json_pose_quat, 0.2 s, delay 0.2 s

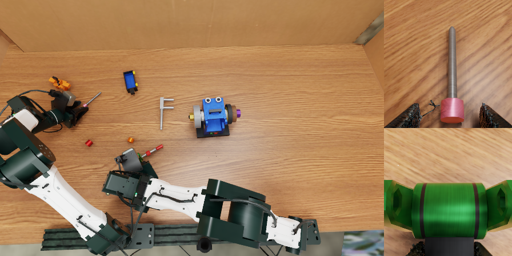R 216 218 18, 54 24 -80, 47 -88 6, 26. L 465 458 15, 65 -54 -53, -65 -76 -2, 37. Camera 62 39 785, 37 -2 -93, -3 -100 1
{"right": {"position": [0.216, 0.218, 0.018], "rotation": [0.051, -0.919, -0.241, -0.308], "gripper": 0.026}, "left": {"position": [0.465, 0.458, 0.015], "rotation": [0.160, 0.820, -0.306, 0.456], "gripper": 0.037}}

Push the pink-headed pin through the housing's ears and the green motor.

{"right": {"gripper": 0.000}, "left": {"position": [0.466, 0.456, 0.014], "rotation": [0.163, 0.825, -0.303, 0.448]}}
